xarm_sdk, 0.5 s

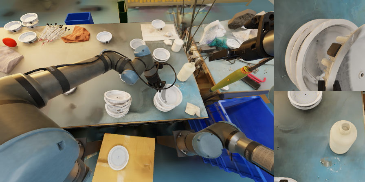R 372 -436 426, 48 3 -87, 3 -100 -2, 87. L 342 -209 167, -28 -46 -84, -36 -76 54, 11. Camera 67 -12 766, 42 -7 -91, -7 -100 4
right.set_servo_cartesian([371.5, -435.5, 426.3, -178.7, -29.0, 0.9])
right.set_gripper_position(845)
left.set_servo_cartesian([341.9, -208.7, 167.1, 147.5, 2.7, -27.3])
left.set_gripper_position(108)

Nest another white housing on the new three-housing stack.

left.set_servo_cartesian([343.0, -208.5, 111.4, 147.0, 2.4, -27.3])
left.set_gripper_position(0)
